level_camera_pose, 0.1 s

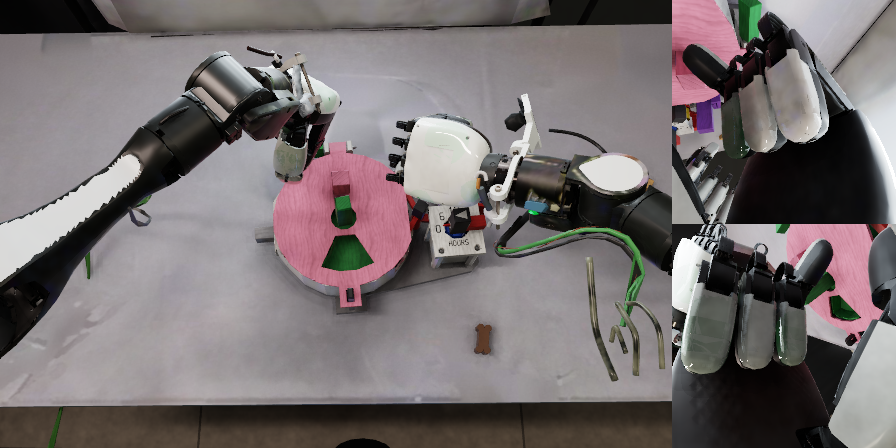R 107 716 329, -12 98 17, 93 17 -33, 25, tips 32 95 73, 37 47 77, 25 72 2, 41 69 -11, 56 66 -23. L -75 729 329, 30 78 -54, 32 45 83, 10, tips 29 -91 71, 31 -58 77, 11 -76 7, 25 -76 -5, 41 -76 -18. Camera 856, -3 94 33, 100 3 0
R527679332488598517593517467025t500500500i500500500m500500500r500500500l500500500 L481682332530578446532545583010t500500500i500500500m500500500r500500500l500500500

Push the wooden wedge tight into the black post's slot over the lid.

R534677332491598517587515454034t500501500i500499500 L480682326532576444544541580007
